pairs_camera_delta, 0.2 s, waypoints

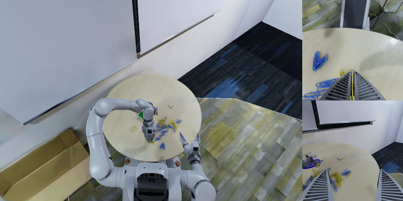R 273 239 1231, 3 -59 81, 100 4 -1, 119. L -12 315 1327, 2 77 64, -99 8 -6, 5. Camera 1317, 0 -56 -83

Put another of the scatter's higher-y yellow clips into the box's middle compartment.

L: position x=+2 y=+0 z=-2 rotation rx=-0.4 ry=+0.1 rz=-0.2 grip=+1
